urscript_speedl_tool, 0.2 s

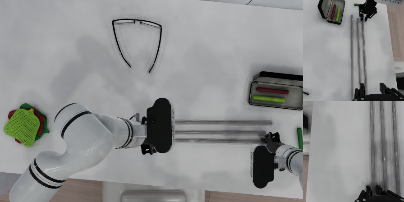R 322 842 -173, 0 100 -1, 3 1 100, 17. L -6 714 -127, 34 92 -20, 0 -21 -98, 41. Camera 860, -2 100 -5, 100 2 0

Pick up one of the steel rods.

speedl(in_tool([-0.003, 0.000, 0.010, 0.00, 0.00, 0.00]), a=5) # right
rq_move(184) # right
speedl(in_tool([0.000, 0.000, 0.000, 0.00, 0.00, 0.00]), a=5) # left
rq_move(89) # left
